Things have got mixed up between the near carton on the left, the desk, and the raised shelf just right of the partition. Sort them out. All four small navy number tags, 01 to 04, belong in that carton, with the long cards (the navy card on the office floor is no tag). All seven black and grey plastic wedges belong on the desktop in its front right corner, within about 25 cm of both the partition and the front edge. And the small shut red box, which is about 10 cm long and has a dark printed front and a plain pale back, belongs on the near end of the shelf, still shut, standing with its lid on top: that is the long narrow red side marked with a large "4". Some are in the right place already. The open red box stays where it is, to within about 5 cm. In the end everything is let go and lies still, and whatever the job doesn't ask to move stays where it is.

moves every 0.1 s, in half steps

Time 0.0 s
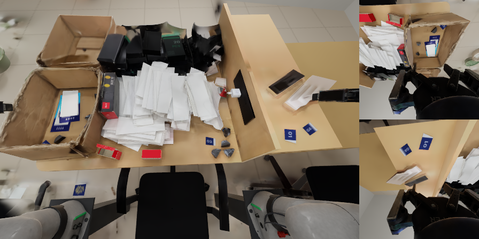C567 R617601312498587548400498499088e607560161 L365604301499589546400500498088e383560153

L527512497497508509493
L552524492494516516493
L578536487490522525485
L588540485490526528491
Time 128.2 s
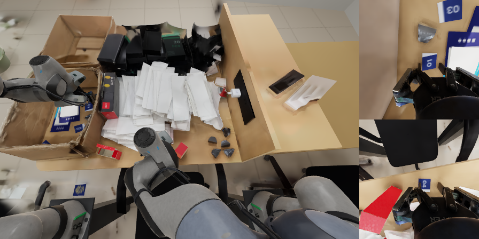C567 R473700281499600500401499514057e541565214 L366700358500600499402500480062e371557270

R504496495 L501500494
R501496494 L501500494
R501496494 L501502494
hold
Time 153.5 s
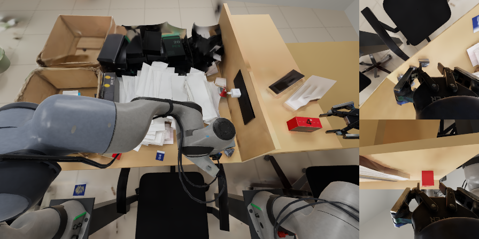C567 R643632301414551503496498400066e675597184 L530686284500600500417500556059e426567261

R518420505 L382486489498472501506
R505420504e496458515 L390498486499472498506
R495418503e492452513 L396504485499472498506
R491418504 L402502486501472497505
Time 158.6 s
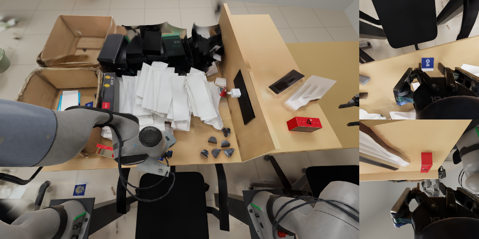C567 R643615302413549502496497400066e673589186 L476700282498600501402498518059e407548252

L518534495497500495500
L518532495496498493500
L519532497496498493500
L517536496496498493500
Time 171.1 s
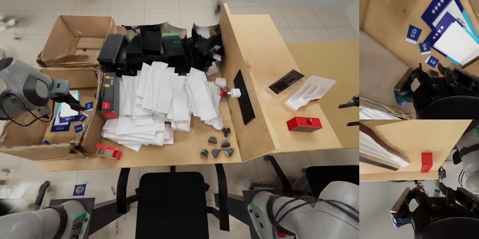C567 R643615302413550502496497400066e673589186 L368683347513599511429502570057e372544253

L523500586531538477506
L521508589532536479514
L518514589531532482508
L514518579526526485508
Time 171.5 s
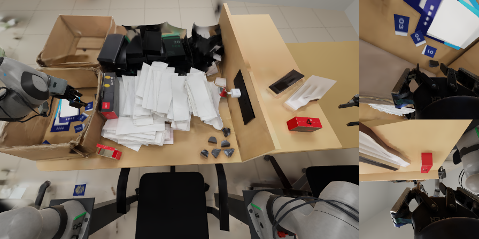C567 R643615302413550502496497400066e673589186 L371682355523595520443497582071e369545254

L513522571522518486500
L511522564518514488500
L510522558517510489500
L508520555515508490500
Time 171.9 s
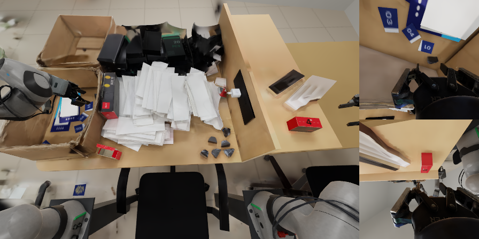C567 R643615302413550502496497400066e673589186 L374683359528593523450493587071e366547257

L506520553515508490500
L505520552515506490500
L505520552515506490500
L503518548513504491500
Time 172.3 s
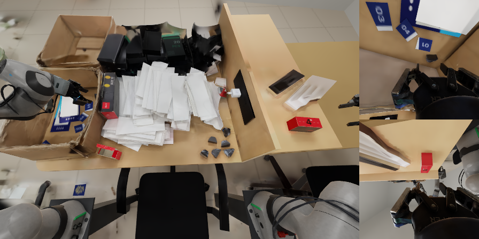C567 R643615302413550502496497400066e673589186 L375684362530592525454491589071e364549259

L500516543511502491500
L497514538509500492500
L496512534509498492500
L498512533509498492500
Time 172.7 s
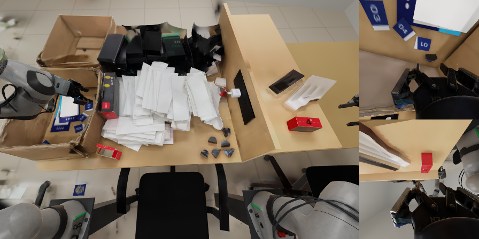C567 R643615302413550502496497400066e673589186 L375685363532591526455490589071e363550260

L498510533509498492500
L497512528506498494500
L496512519
L499508513
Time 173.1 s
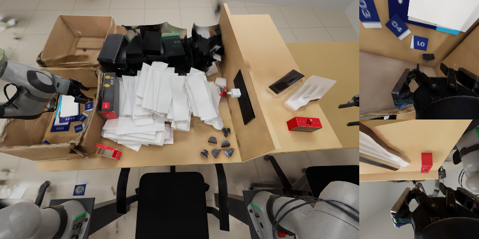C567 R643615302413550502496497400066e673589186 L375686366534590528454489588071e361552262

L501502504
L502496499
L502494496
L501494494
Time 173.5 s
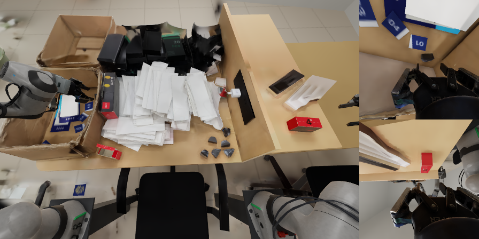C567 R643615302413550502496497400066e673589186 L375687368534589529454489588071e360553263

L498494494
L498494494
L498494494
L498494494
L498494494
L498496494
L499498491
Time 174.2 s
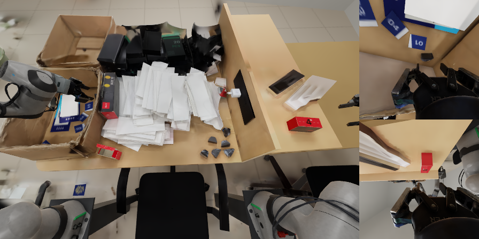C567 R643615302413550502496497400066e673589186 L375686368534589529454489588071e360553263

L499500491
L501502490
L499502491
L500502493
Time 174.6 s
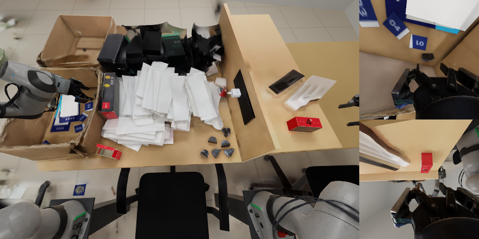C567 R643615302413550502496497400066e673589186 L375686367534589529454489588071e360553262

L499500496
hold
hold
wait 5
L504510502496508512500
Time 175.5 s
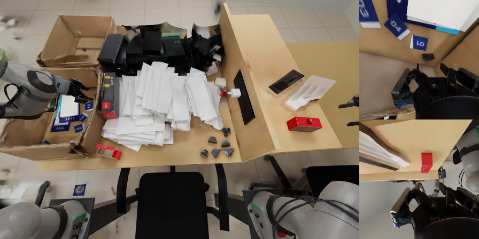C567 R643615302413550502496497400066e673589186 L375686367534590529454489588071e361552262

L509520503489516524500
L515544509489518527500
L525562520491516523500
L525566527494510513500
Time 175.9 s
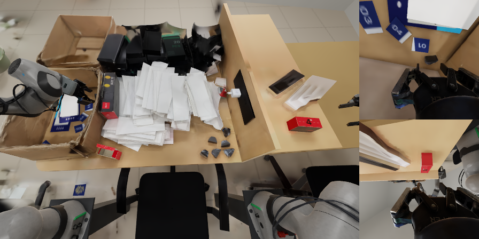C567 R643615302413550502496497400066e673589186 L377690365526594522462489592071e365553265

L517572532497506507500
L505562533499504506500
L498548533
L497534531502502503460
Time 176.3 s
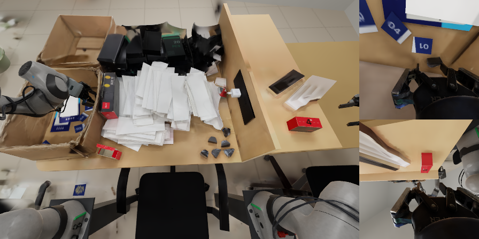C567 R643615302413550502496497400066e673589186 L379696365525595520464490593071e366556268

L498522530502502503460
L500520526502502503460
L503522519501502504460
L505528511499502503460
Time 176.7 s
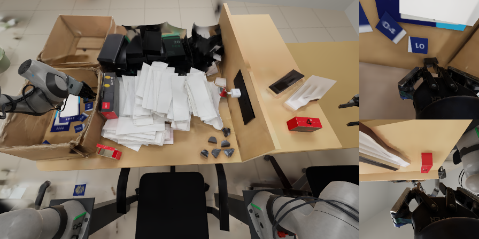C567 R643615302413550502496497400066e673589186 L378695368524595522464488592022e366557269

L506530508498502501471
L504530507498502501485
L503530505
L502528506
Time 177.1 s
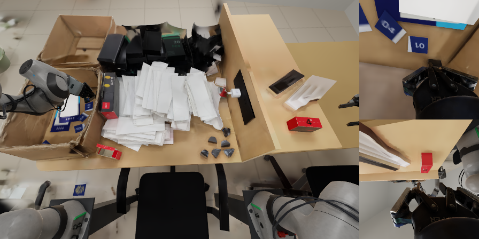C567 R643615302413550502496497400066e673589186 L378695368524595521464488593000e366557269

L502528506
L503528508
L503528508
L503528508
L503528508
L493490497
L483452489
L473414482
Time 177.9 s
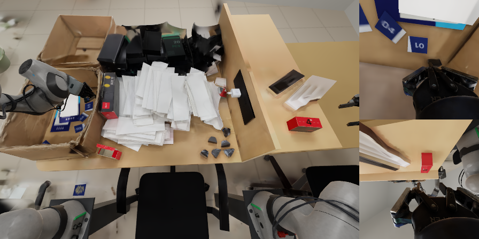C567 R643615302413550502496497400066e673589186 L378694368524595522464488593000e366556268

L467378472
L463356462
L464350452
L478392452
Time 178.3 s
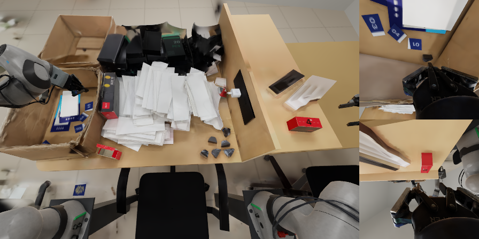C567 R643615302413550502496497400066e673589186 L372676367524595522464488593000e367548259

L490436459
L501476468
L506496477
L505500482
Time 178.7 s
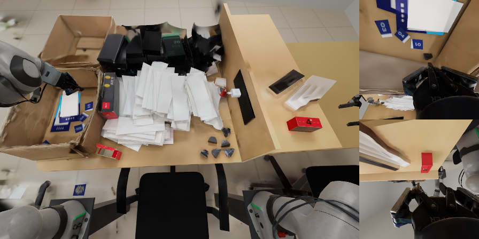C567 R643615302413550502496497400066e673589186 L371671364524595521464488593000e369545253

L501496487
L499494491
L498492494
L498492494
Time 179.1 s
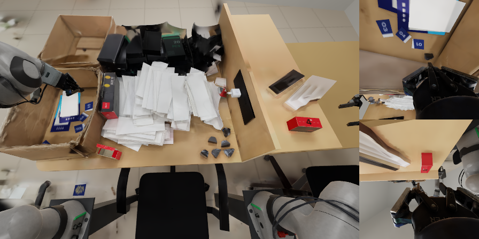C567 R643615302413550502496497400066e673589186 L372671363524595521464489593000e368545253

L499492496
L499494496
hold
hold
